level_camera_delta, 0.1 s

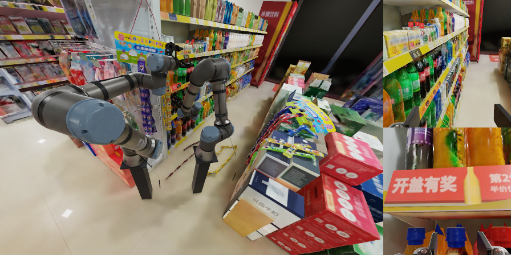R -151 549 1099, -81 -37 45, 48 0 88, 50. L -43 207 913, 38 19 90, 92 0 -39, 88. Camera 1346, 6 63 77, 100 -9 0

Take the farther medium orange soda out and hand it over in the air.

R493502504500500500501 L500500500
